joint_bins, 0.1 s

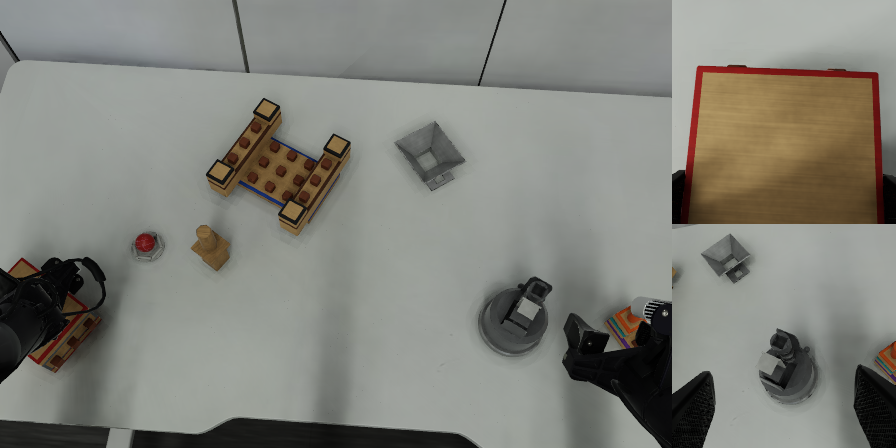R joints -4 44 -41 14 47 -6, 229 -282 266, 71 14 -69, 1 -98 -19, 73. L joints 7 87 -29 58 28 -103, 247 424 63, 26 43 -87, 87 -50 1, 95. Camera 28 -14 943, 40 4 -92, 9 -100 0

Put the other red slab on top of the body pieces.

128 128 128 128 128 128 189 128 128 128 127 128 128 139
